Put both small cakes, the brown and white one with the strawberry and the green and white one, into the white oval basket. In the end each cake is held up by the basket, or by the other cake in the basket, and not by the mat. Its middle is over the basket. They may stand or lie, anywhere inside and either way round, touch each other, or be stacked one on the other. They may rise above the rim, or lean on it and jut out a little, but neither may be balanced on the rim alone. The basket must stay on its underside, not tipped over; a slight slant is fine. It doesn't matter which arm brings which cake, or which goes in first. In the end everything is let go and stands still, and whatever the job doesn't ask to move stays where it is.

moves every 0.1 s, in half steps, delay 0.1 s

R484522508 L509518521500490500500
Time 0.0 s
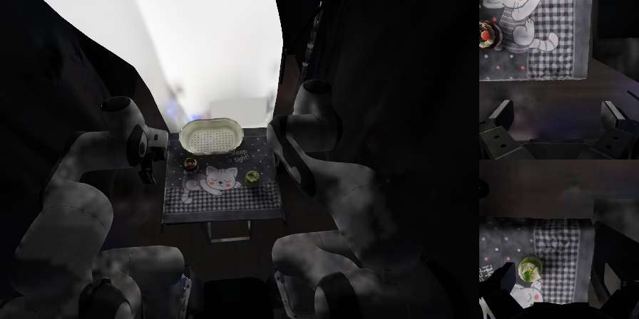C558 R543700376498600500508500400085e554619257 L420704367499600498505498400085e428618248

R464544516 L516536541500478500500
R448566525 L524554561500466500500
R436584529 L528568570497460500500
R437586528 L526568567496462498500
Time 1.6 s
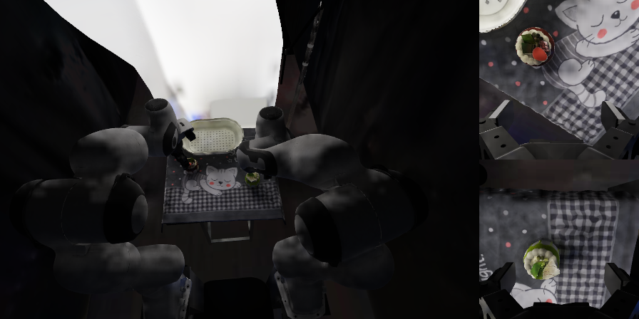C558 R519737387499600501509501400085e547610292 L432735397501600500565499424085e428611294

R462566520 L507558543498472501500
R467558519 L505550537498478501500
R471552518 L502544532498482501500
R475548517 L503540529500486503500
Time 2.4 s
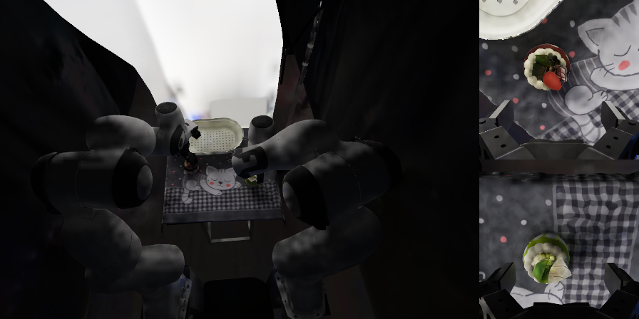C558 R513750390498600499508499400085e544611308 L435747404501600499579498438085e426614310

R483532511 L504526517501492502500
R482532510 L503526516501492502500
R484528508 L503522513500492503500
R486524509 L503518510
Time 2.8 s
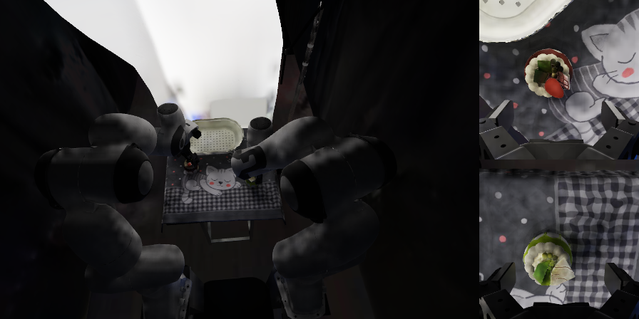C558 R512753391498600499508499400085e543612311 L435750406502600499580498441085e426616313

R488518507 L502512509
R491514508 L502510506
R491512505 L502508506
R491512505 L501508504
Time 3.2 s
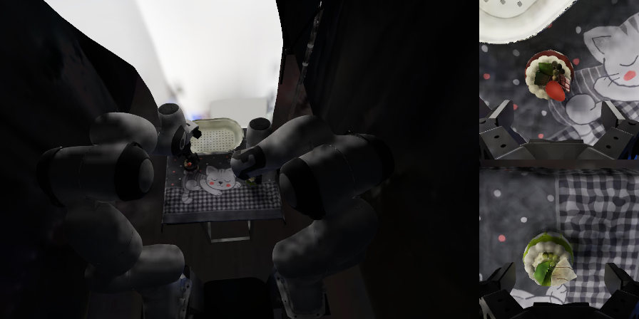C558 R511754391498600499508499400085e542612313 L435751407501600499581498442085e426616315

R493512504 L501508504
R494510502 L503506503
R497506503 L501504502
hold
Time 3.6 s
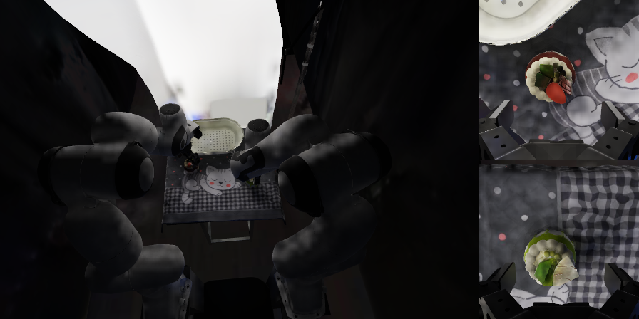C558 R510756392499600500508500400085e542613314 L435752407501600499582499442085e426616316

hold
hold
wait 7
R496504508500500497500 L500506513
R488510517 L500512528
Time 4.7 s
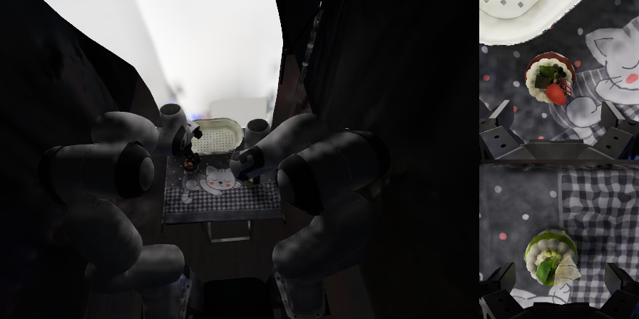C558 R510756392499600500508500400085e542613315 L435752407501600499582499442085e426617316

R485530523 L502536537
R479550525 L503560542
R482570520 L502584532
R487584513 L499600521
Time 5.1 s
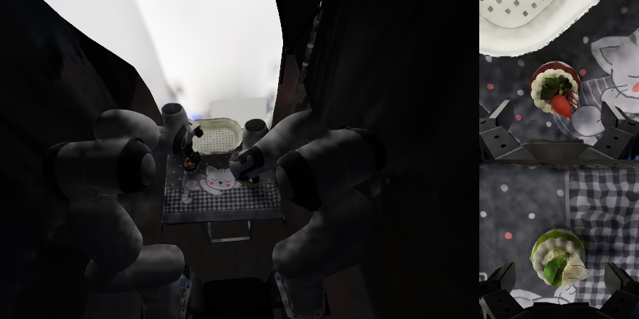C558 R509758394500600501508501400085e541614319 L436755411500600500582500442085e425619321

R492582509 L499596514
R494574508 L499586511
R495556509 L498562510
R495540509 L498544510
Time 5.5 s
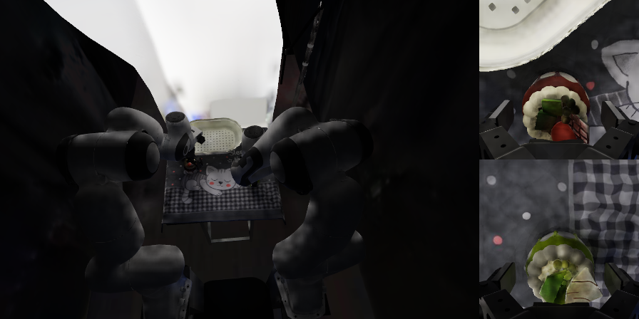C558 R508769395500600500508500400085e539618328 L436768412501600499582499442085e424624330

R495526509500500500460 L498526510500500500460
R495516509500500500460 L498514510500500500460
R496512508500500500460 L496508508500500500460
R496510508500500500460 L495508507500500500460
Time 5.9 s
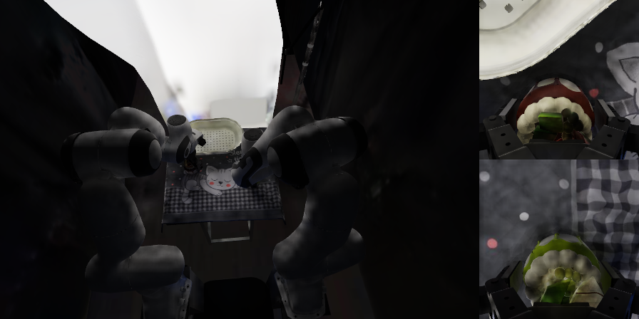C558 R508772395500600500508500400068e538620332 L436772412501600499582498442067e424627333

R498510507500500500460 L497508505500500500460
R498512504500500500460 L495510504500500500460
R502500499500500500460 L493492495500500500460
R503488495500500500460 L493474488500500500460
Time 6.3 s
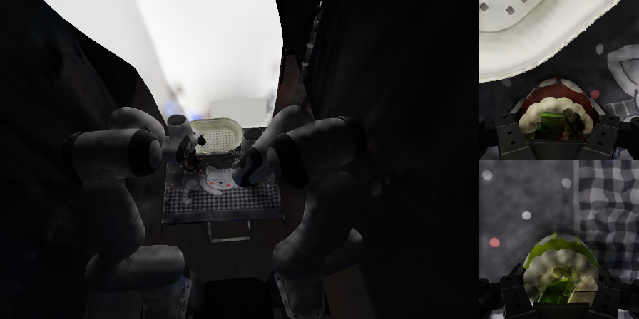C558 R508772395500600500509500400053e538620332 L436772413501600499582498442055e424627333

R505464491500500500460 L493438485
R508440488 L492404481
R505412491 L492374478
R502392496 L494356474
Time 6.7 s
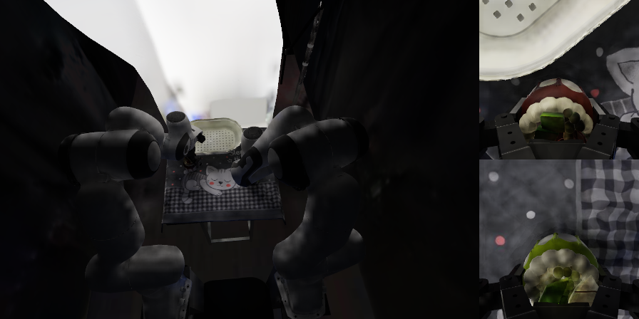C558 R507769396500600501508501400053e539619329 L436766414501600500582500443055e424624330

R502402496 L494390471
R503422495 L493432469
R505446493 L495474468495504497490
R504464492493498501490 L495498468495504497490
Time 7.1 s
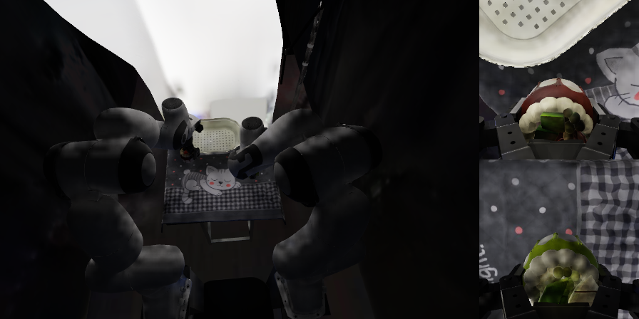C558 R507756398500600502507502400053e541615320 L436750414500600501582501443055e426618319

R504474492493498501490 L497504477495502497490
R502476493493498501490 L498500488
R502474496494498502490 L500494497
R501474494494498502490 L503490503
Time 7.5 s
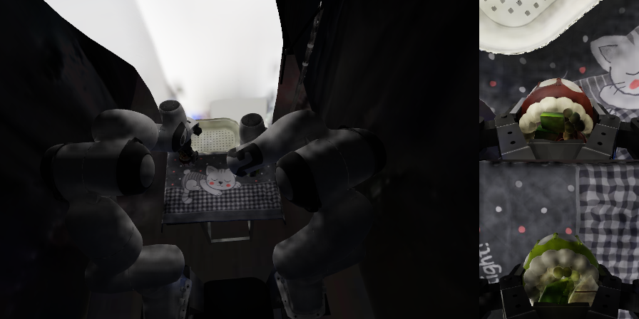C558 R507753398501600502507502400053e541614317 L435751411501600499582498443055e425617318

R501478494494498502490 L503492503
R502482493496496501490 L501494502
R502488490496496501490
R502490490494496502490
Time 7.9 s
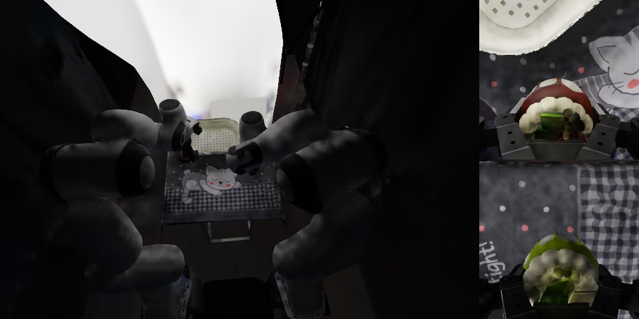C558 R506751398500600502507502400053e541613316 L435750411501600499582498442055e425617317

R504490489494498502490
R504490489494498502490
R504490492
R502492496
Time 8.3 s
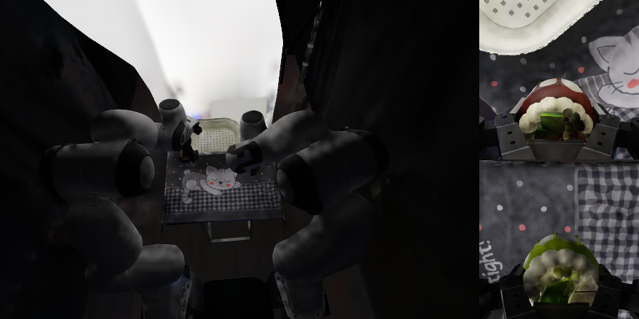C558 R507751398500600500508500400053e542613315 L435750411501600499582498442055e425617317

R500496497
hold
hold
hold
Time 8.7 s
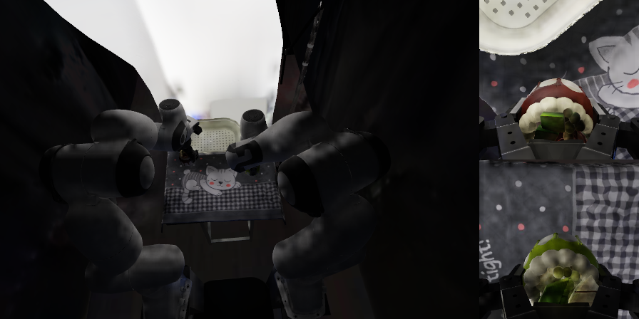C558 R507750397499600500508500400053e542613314 L435750411501600499582498442055e425617317

hold
L505502532
L511502561
L512502562
L517504581
L519508593
L522508606
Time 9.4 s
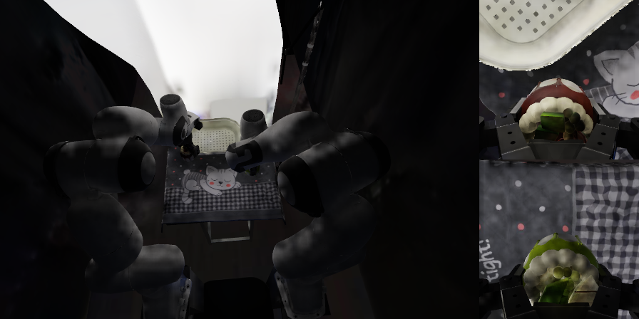C558 R507750397499600499508500400053e542613314 L436749417502600499582498442054e425619321

L523508613
L522510619
L519512621
L513512595499500506490
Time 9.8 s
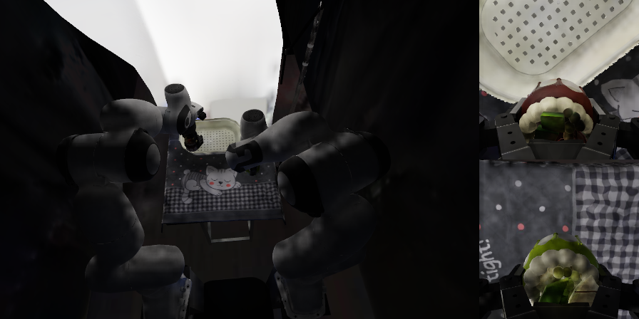C558 R507750397499600499508500400053e542613314 L440748431504600499581496442054e425624330

L513522595499498506490
L512530596501498507490
L514534605501498507490
L513558592501498507490
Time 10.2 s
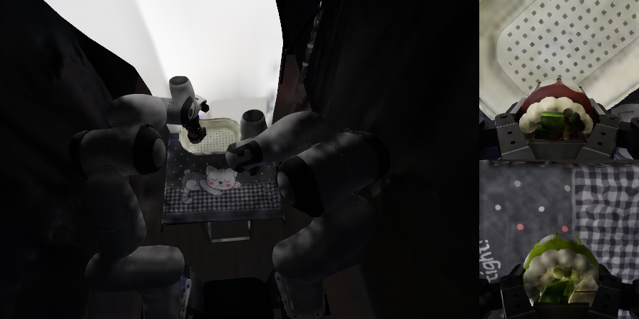C558 R507750397500600499508499400053e542613314 L442750442504600499581496442054e425631338

L511582576499498506490
L506586557499498506490
L502590540499498506490
L499588534502498506490
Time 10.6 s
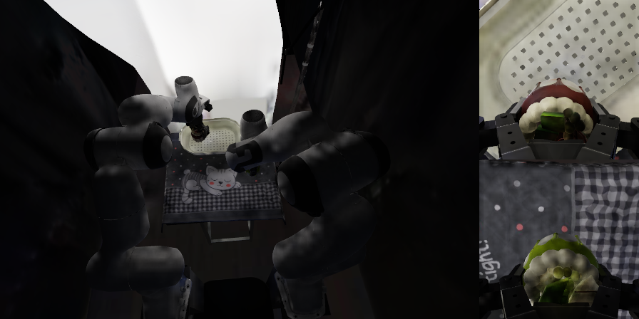C558 R507750397500600499508499400053e542613314 L443759449504600498581495442054e426640346

L500572531505498506490
L501560530506498508490
L501538530506498508530
L503524529506498508530
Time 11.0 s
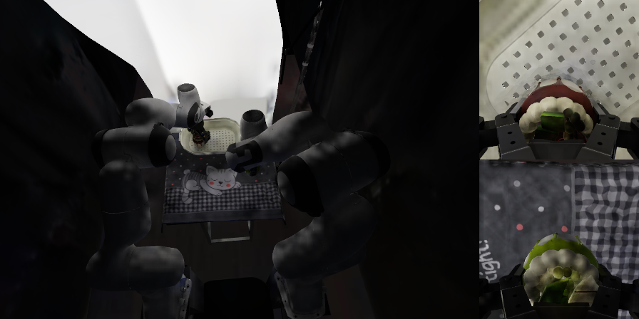C558 R507750397500600499508499400053e542613314 L443770450504600496581495442054e426645351

R484500528 L502514527508500506530
R469500554 L500510526508500506523
R467500555 L499510524507498505514
R459502567 L498498517507498505500
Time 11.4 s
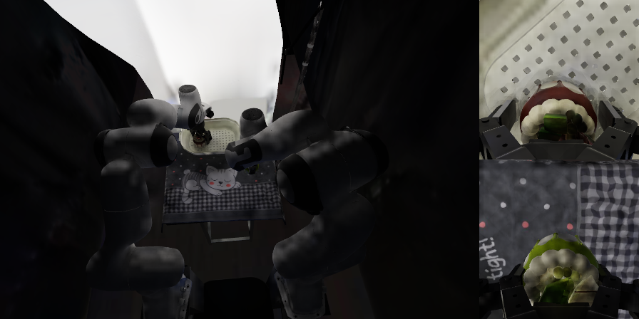C558 R505750400499600500508500400053e541614316 L443771451503600496581495442082e427647352

R453504572 L499484511507498505500
R446504580 L499472506507498505500
R455504562498500494490 L499472506507498505500
R452504565498500494490 L498452501505498506500
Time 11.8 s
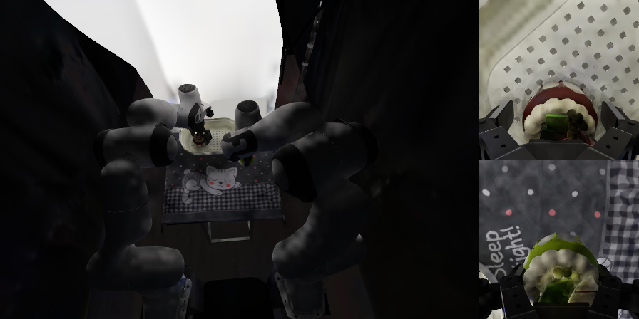C558 R500750410497600501508501400053e540616324 L443769451503600497581496442085e427646351

R450504569498500494490 L498438494504498505500
R446502580496500495490 L497424487
R456500567496500495490 L499434486
R456502572498500494490 L489428478
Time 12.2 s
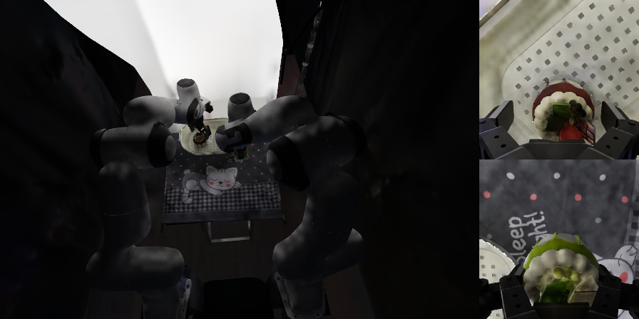C558 R493750419497600501508501400053e537620332 L443762453503600499581498442085e427642349

R454502576498500494490 L483426473
R449500583498500494490 L473418467
R458500568498500494490 L476432471
R456500572499500493490 L464434465
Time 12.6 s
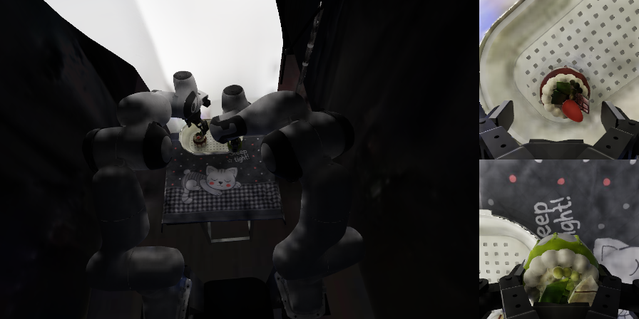C558 R487750429497600500509500400053e535625339 L441751451501600500582499442085e426637344

R455500578499500493490 L456438459
R449498586499502493490 L446438453
R459498573499502493490 L454450460
R457506574499502493490 L452446457
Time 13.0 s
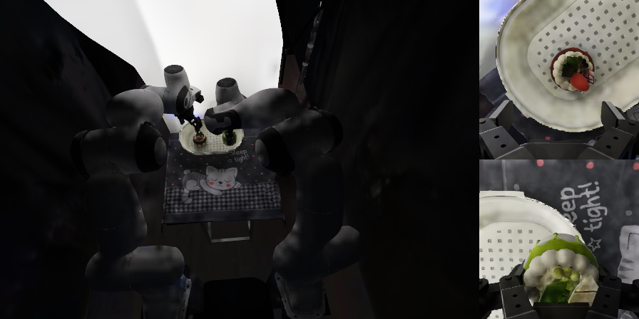C558 R480750439497600500509500400053e532632346 L434742447501600499582499443085e424631338

R457514577499500493490 L451444455
R451518586499500493490 L445438452
R460516571499500493490 L457448460
R469534557501502492490 L453446458
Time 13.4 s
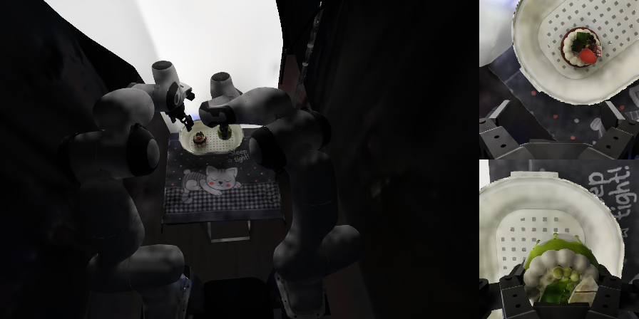C558 R474752448497600499509500400053e528639353 L426734443501600499582498443085e423626332

R477550542501502492490 L452444457
R484562534501502492490 L446438453
R487548526502500493490 L456448461
R491544523502500493490 L454446460
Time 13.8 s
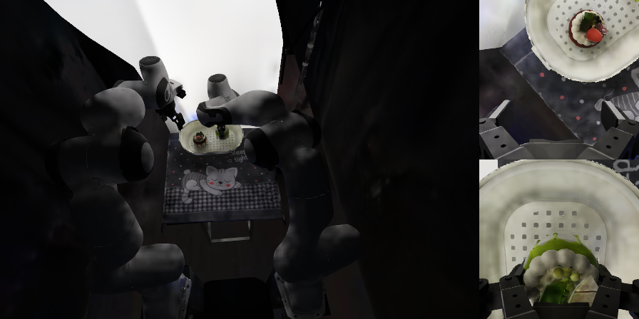C558 R472760453497600498509498400053e525648358 L419726439501600499582498443085e421622326

R491542520503500495490 L453444458
R492538519505500496490 L450444458
R492538519506500495490 L463458468
R494534518506500495490 L481474477
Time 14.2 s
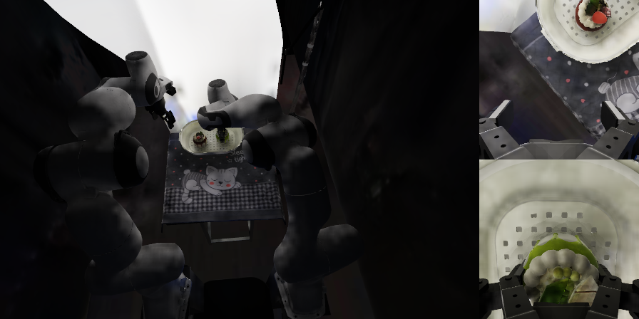C558 R471768453498600497508497400053e524653361 L411718434501600499582498443085e421619320

R493522516506500495531 L496490485
R493510516507500496531 L504500489
R493504516507500496531 L504502492
R494504515507500496524 L503502495
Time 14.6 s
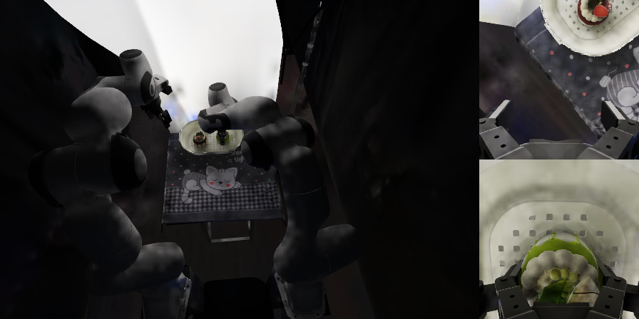C558 R471772454498600497509497400065e523655362 L410716432501600499582499443085e421618318

R498480507506500495515 L502498496
R500456500506500495507 L503496497
R503426497506500495500 L502496499
R505398493506500495500
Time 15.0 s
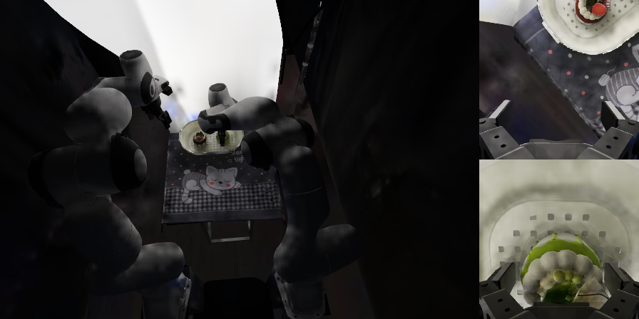C558 R471772454498600497508498400085e523655362 L410716432501600499582498442085e421617317

R507394486503500495500
R509388470501500494500
R509388457501502494500
R508388447
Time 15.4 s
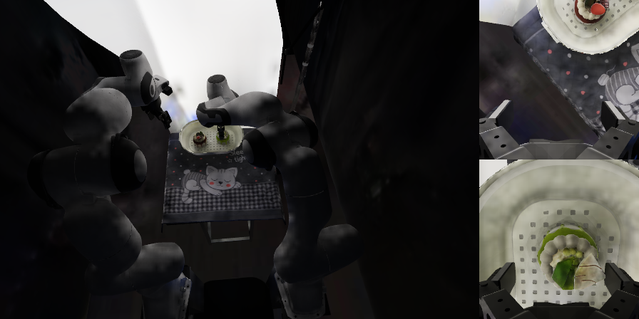C558 R471761456497600500509500400085e524650360 L410715431501600499582498442085e421617317

R508414450
R509418436
R510424424
R511424419496502495500
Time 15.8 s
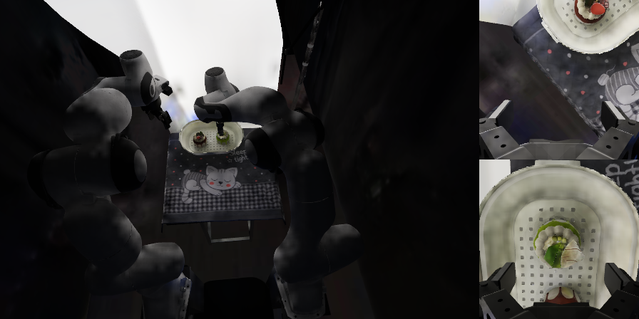C558 R471748452498600501509501400085e526641354 L410716431501600499582498442085e421617317

R510430424
R511434429
R509442436
R510450440
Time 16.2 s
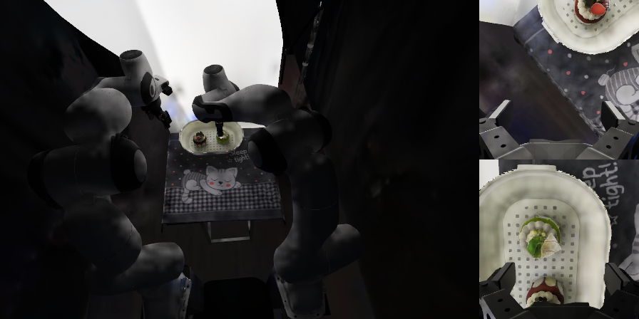C558 R471740445499600501509501400085e528634348 L410716431501600499582499442085e421617317

R508456447
R508460452
R509464457
R507466458
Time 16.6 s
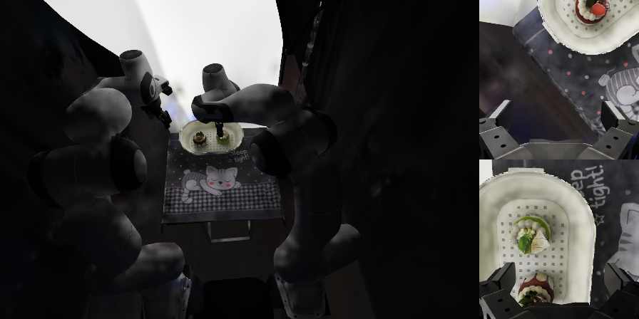C558 R472736441499600500509501400085e529630344 L410716432501600499582499442085e421617317

R506466459
R504466461
R504468463
R505474468
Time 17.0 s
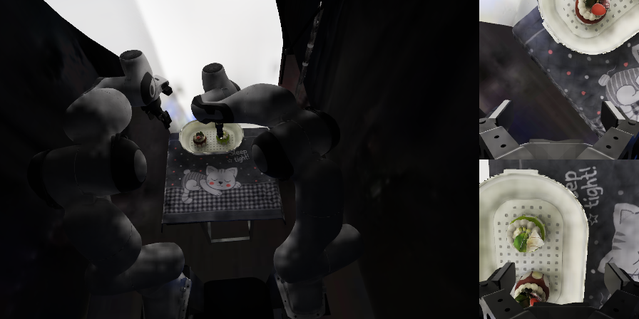C558 R472734438499600500509501400085e530629342 L410716432501600499582499442085e421617317

R506478472
R505480475
R504482476
R504482476
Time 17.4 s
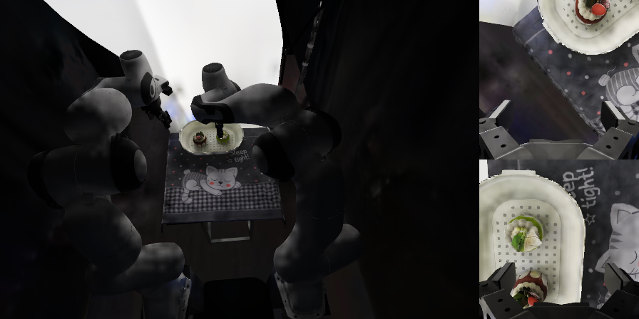C558 R472733437499600500509500400085e530628341 L410716432501600499582499442085e421617317

R502482480
R501486486
R501492492
hold
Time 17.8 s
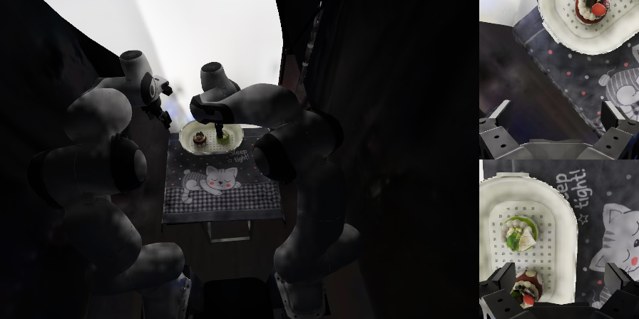C558 R473731435500600500508500400085e530626339 L410716432501600499582499442085e421617317

R501504502
R501506504
R499504506
R499504506
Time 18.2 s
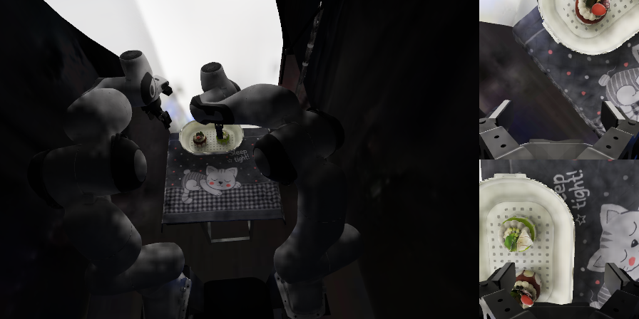C558 R473731434500600500508500400085e531626338 L410716432501600499582499442085e421617317

R499504506
R499504506
R498504507
R497504505
R497504505
R497502505
R497502505
R497500505
R497500505
R497500505
R497500505
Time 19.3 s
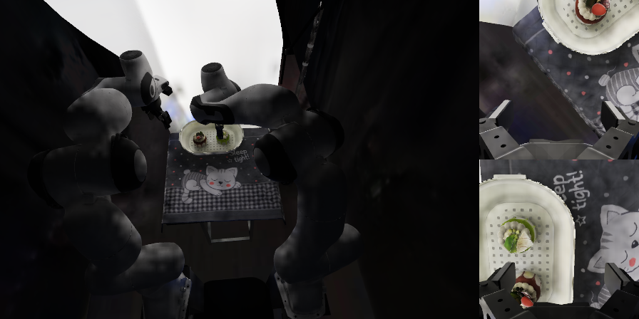C558 R473731434500600499508499400085e530626338 L410716432501600499582499442085e421617317

R497500503
hold
hold
hold
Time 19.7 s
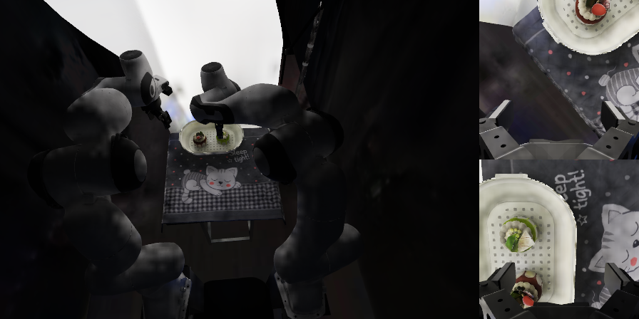C558 R473731434500600500508499400085e530626339 L410716432501600499582499442085e421617317

hold
hold
hold
hold
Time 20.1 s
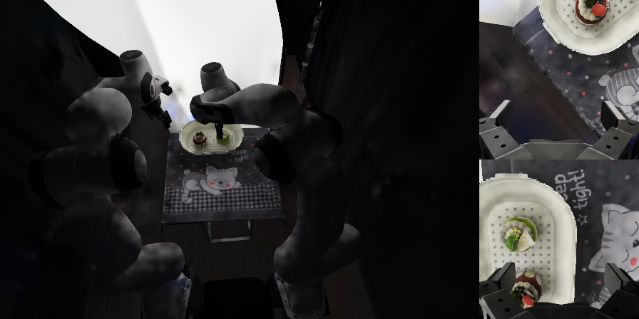C558 R473731434500600500508500400085e530626339 L410716432501600499582499442085e421617317

hold
hold
hold
hold
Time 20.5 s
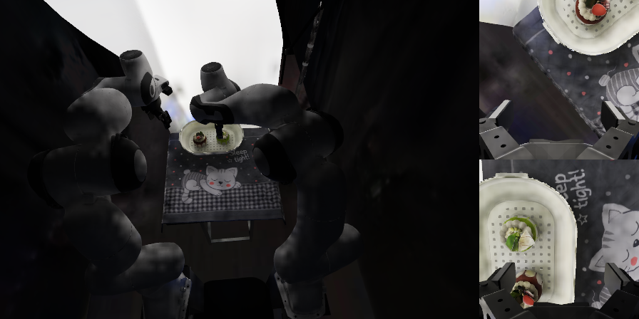C558 R473731434500600500508500400085e530626339 L410716432501600499582499442085e421617317

hold
hold
